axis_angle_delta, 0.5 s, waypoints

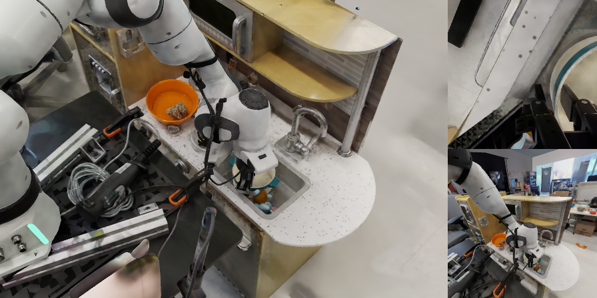R 529 -82 51, -3 -1 -100, 84 54 -3, 24. Camera 7 -624 1136, 40 49 -77, 78 -63 0

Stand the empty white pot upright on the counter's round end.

position: 0.5 0.0 -0.5; rotation: 0.47 -0.84 0.27 1.7; gripper: 0.0
